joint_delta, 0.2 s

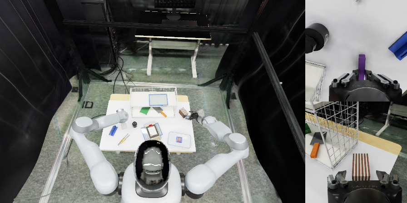R joints 17 36 -86 66 84 1 -18, 659 -306 61, 64 43 -64, 55 -83 0, 74. L joints -28 -53 96 -79 33 -4 43, 611 273 17, 42 15 -90, -33 94 0, 16. Camera -140 5 1406, 57 0 -82, 1 -100 1

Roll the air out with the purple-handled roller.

R493504499492501504498500 L501500501502502502497496
